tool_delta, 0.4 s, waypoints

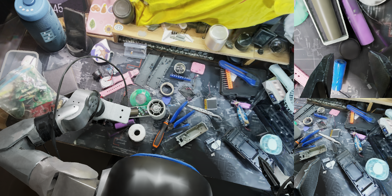R 311 534 3, -17 57 80, 98 6 17, 82. L -115 703 128, 24 97 -6, -24 0 -97, 41. Camera 737, 0 96 26, 100 0 0

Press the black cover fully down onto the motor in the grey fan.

R500500500 L498501522500500501499
